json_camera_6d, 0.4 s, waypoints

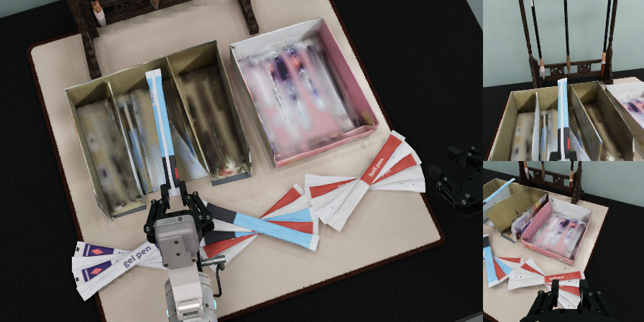R 264 4 900, -61 -45 65, 72 -66 22, 28. L -91 40 949, -18 -79 59, 98 -18 6, 17. Camera 1000, 0 -33 -95
{"right": {"position": [0.264, 0.004, 0.900], "rotation": [-0.331, -0.600, -0.729, 0.719, -0.660, 0.217], "gripper": 0.028}, "left": {"position": [-0.091, 0.040, 0.949], "rotation": [-0.061, -0.593, -0.803, 0.983, -0.177, 0.056], "gripper": 0.017}}

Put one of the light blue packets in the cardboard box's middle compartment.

{"right": {"position": [0.264, 0.004, 0.901], "rotation": [-0.331, -0.599, -0.729, 0.720, -0.660, 0.216], "gripper": 0.028}, "left": {"position": [-0.093, 0.042, 0.987], "rotation": [-0.112, -0.685, -0.719, 0.968, -0.238, 0.076], "gripper": 0.013}}
